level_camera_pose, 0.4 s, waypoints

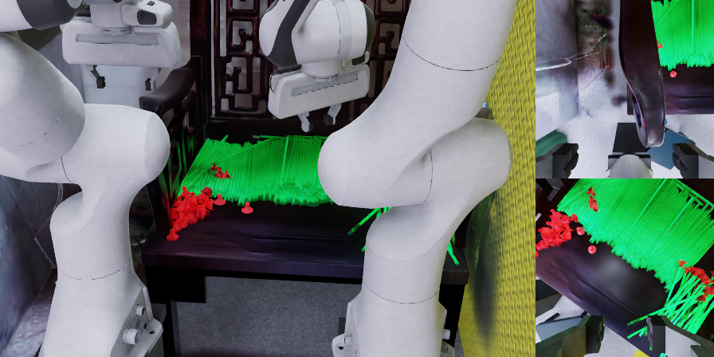R 95 539 1153, 1 100 3, 87 -2 49, 35. L -251 446 1116, 0 100 -3, 99 0 -11, 78. Camera 766, 0 50 87, 100 0 0
R524635538501600503587498549035 L437611529500600497599500489078

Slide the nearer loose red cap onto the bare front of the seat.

R510646544499600501572500570034 L436612528499600497599501488078
